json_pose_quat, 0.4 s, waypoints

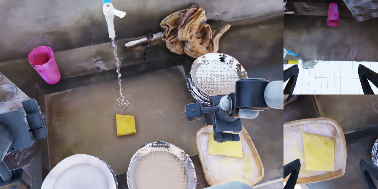R 252 -220 221, 0 0 -100, 96 -26 0, 89. L 275 258 495, 79 0 -62, -3 100 -3, 89. Camera 22 70 906, 49 -12 -86, -24 -97 0
{"right": {"position": [0.252, -0.220, 0.221], "rotation": [0.001, 0.795, 0.606, -0.001], "gripper": 0.089}, "left": {"position": [0.275, 0.258, 0.495], "rotation": [0.437, -0.019, 0.899, -0.007], "gripper": 0.089}}

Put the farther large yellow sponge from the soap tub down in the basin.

{"right": {"position": [0.218, -0.259, 0.220], "rotation": [0.003, 0.807, 0.591, 0.002]}}
